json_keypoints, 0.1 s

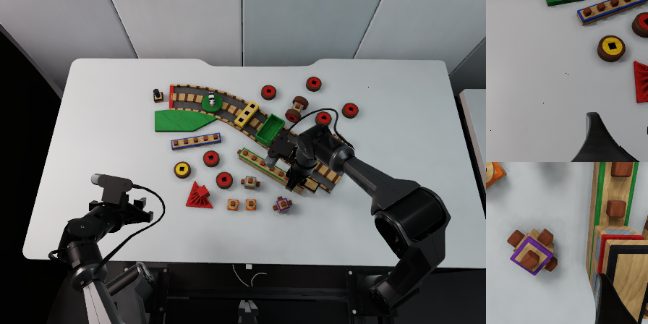R 299 -108 91, -1 1 -100, 85 -52 -1, 31. L 197 314 172, 56 -10 -82, -17 -99 0, 37. Camera -5 37 954, 37 1 -93, 2 -100 0
{"right": {"points": [299.7, -109.6, 211.2, 277.1, -94.8, 91.6, 320.4, -121.4, 90.9]}, "left": {"points": [129.2, 325.2, 270.2, 192.1, 285.4, 171.8, 201.7, 342.0, 171.8]}}

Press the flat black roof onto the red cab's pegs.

{"right": {"points": [297.3, -110.2, 206.3, 281.5, -99.5, 86.5, 311.9, -118.1, 86.1]}, "left": {"points": [129.1, 325.3, 270.1, 192.0, 285.2, 171.6, 201.7, 342.5, 171.7]}}
